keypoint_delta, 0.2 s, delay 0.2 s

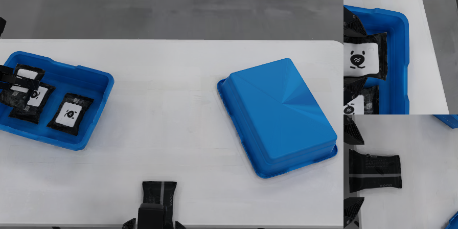R -37 788 132, 1 80 60, 100 4 -6, 89. L -394 743 489, 13 89 43, 96 0 -29, 69. Camera 845, 0 89 46, 100 0 0

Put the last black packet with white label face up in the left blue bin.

R498501501498500501507498499 L501504501459500513538499489
